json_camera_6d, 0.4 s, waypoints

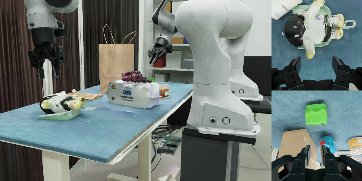R 106 -183 1581, -42 82 -39, 79 12 -61, 22. L -308 -58 911, 11 99 12, 93 -6 -37, 57. Camera 279, 0 -98 -19
{"right": {"position": [0.106, -0.183, 1.581], "rotation": [0.451, 0.565, 0.691, 0.786, 0.115, -0.607], "gripper": 0.022}, "left": {"position": [-0.308, -0.058, 0.911], "rotation": [0.358, -0.148, 0.922, 0.928, -0.056, -0.369], "gripper": 0.057}}

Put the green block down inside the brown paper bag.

{"right": {"position": [0.121, -0.159, 1.617], "rotation": [0.392, 0.624, 0.676, 0.816, 0.103, -0.569], "gripper": 0.079}, "left": {"position": [-0.277, -0.095, 0.901], "rotation": [0.382, -0.255, 0.888, 0.920, 0.013, -0.392], "gripper": 0.085}}
